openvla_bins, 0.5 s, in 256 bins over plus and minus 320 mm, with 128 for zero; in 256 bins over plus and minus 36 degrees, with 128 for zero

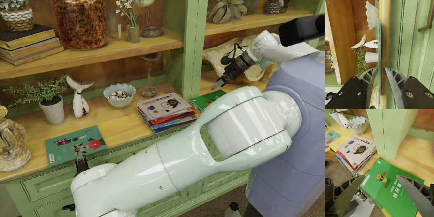R 259 -114 1171, -62 54 57, 44 -37 82, 78. L -320 198 927, -45 -49 75, 0 84 55, 19. Camera 677, 0 -83 -56

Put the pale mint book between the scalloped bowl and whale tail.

128 128 128 128 128 128 255 128 125 127 128 129 128 0
